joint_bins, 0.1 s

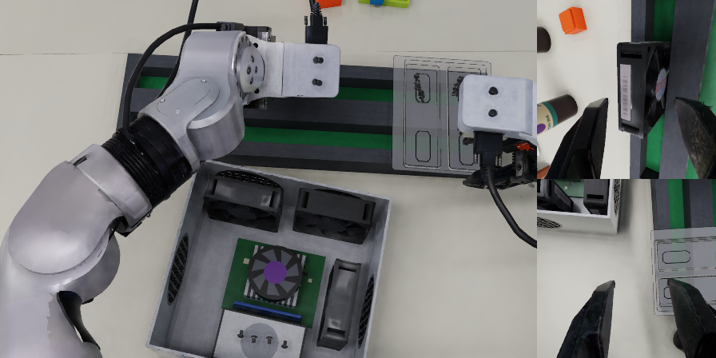R joints -95 -70 87 13 45 21 67, 327 -149 146, 4 46 -89, 100 -9 0, 38. L joints -91 31 -78 34 -15 34 -44, 441 53 107, 48 -22 -85, -87 2 -50, 46. Camera 89 35 721, 34 1 -94, 4 -100 0

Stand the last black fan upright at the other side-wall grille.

128 128 128 128 128 128 128 116 129 124 128 135 129 124 129 147
